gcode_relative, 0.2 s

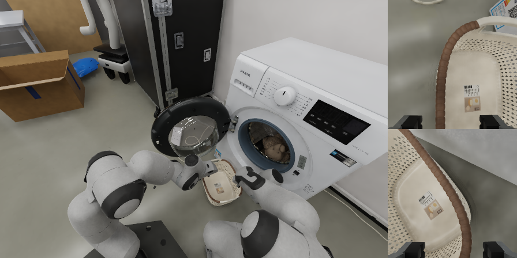R 274 -386 180, 16 29 -94, -34 -88 -33, 49. L 342 -148 181, 15 -29 -95, 26 -91 32, 49. Camera -100 -64 1105, 68 -1 -73, 1 -100 3

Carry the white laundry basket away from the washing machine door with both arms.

T1 G91 G1 X-0.3 Y-0.1 Z-7.0 A0.0 B0.0 C0.0 S50.3
T2 G91 G1 X-0.4 Y0.0 Z-6.8 A0.0 B0.0 C0.0 S50.3
